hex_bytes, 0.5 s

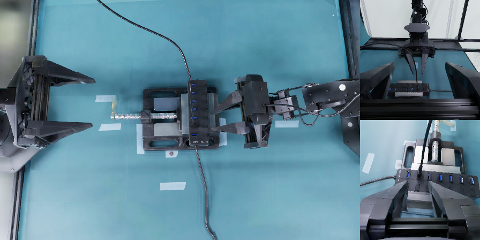R 58 689 154, -84 54 -8, -11 -2 99, 29. L -182 503 145, 100 4 1, 2 -2 -100, 70. Camera 799, -4 98 22, 100 4 0

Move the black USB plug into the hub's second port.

done
